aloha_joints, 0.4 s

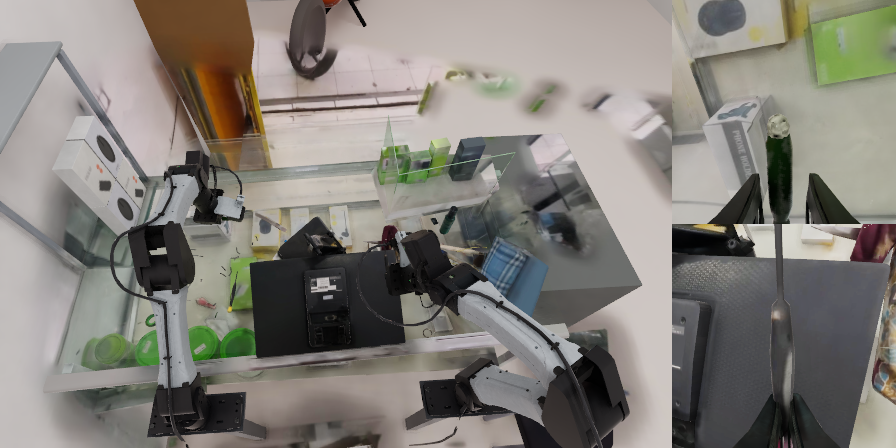R joints 28 67 44 -32 -7 21, 260 -149 118, 45 37 -81, 23 -93 -29, 7. L joints 2 143 126 -63 3 100, 523 316 16, 16 -5 -99, -97 15 -17, 24. Camera -103 -3 937, 53 -3 -85, -6 -100 0
[0.027, 2.502, 2.194, -1.100, 0.052, 1.746, 0.24, 0.489, 1.173, 0.769, -0.554, -0.114, 0.369, 0.07]

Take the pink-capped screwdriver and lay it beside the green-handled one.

[0.030, 2.257, 2.017, -1.053, 0.135, 1.707, 0.25, 0.510, 1.161, 0.672, -0.234, -0.194, 0.265, 0.00]
